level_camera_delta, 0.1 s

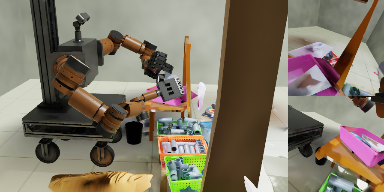R 166 581 1790, -18 37 91, -94 -34 -5, 59, tips -93 -72 150, -110 -134 154, -85 -150 152, -37 -90 43, -19 -109 35. L 169 507 1844, 82 56 -9, 45 -74 -49, 36, tips -97 74 149, -103 124 150, -68 127 146, -36 90 43, -18 109 35. Camera 973, 0 34 94, 100 0 0

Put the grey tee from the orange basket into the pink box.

R502497492500500500499t500500500i500500500m500500500r500500500 L499498502500500500499t500500500i500500500r500500500l500500500
